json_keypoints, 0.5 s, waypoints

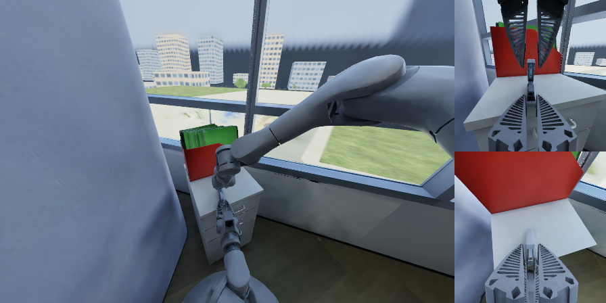R 534 52 102, 47 9 -88, 19 -98 0, 37. L 497 45 13, 96 18 -20, 18 -98 0, 26. Base. Camera 50 25 638, 84 0 -54, 0 -100 1
{"right": {"points": [477.9, 41.0, 207.5, 528.8, 79.4, 101.9, 539.3, 23.8, 102.0]}, "left": {"points": [381.8, 23.9, 37.9, 501.5, 22.3, 13.4, 493.3, 67.5, 13.5]}, "base": [0.0, 0.0, 0.000]}

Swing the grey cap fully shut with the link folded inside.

{"right": {"points": [489.6, 41.7, 211.2, 540.1, 80.3, 105.4, 550.5, 23.4, 105.3]}, "left": {"points": [381.9, 23.6, 37.7, 500.6, 27.3, 13.2, 494.2, 62.2, 13.2]}, "base": [0.0, -0.1, 0.000]}
